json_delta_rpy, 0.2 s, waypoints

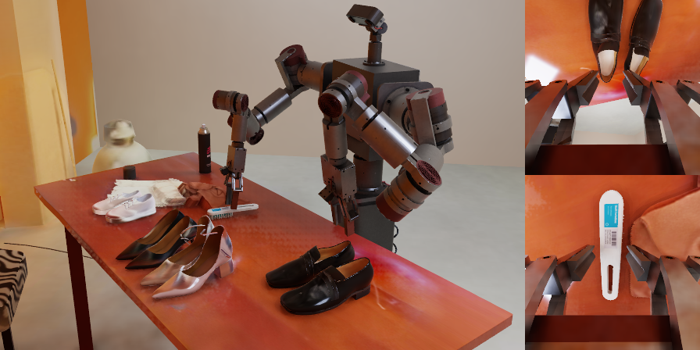R 390 -140 41, 17 13 -98, -1 -99 -14, 50. L 288 477 214, -24 -21 -95, 16 -97 18, 38. Camera 942 1676 840, -32 -88 -34, -94 34 0

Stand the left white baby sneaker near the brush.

{"right": {"position": {"x": 1.0, "y": 1.0, "z": 11.1}, "rotation": {"roll": 0.5, "pitch": -0.3, "yaw": 0.0}, "grip": 0.61}, "left": {"position": {"x": 0.1, "y": -0.1, "z": 0.2}, "rotation": {"roll": 0.0, "pitch": 0.0, "yaw": 0.1}, "grip": 0.47}}
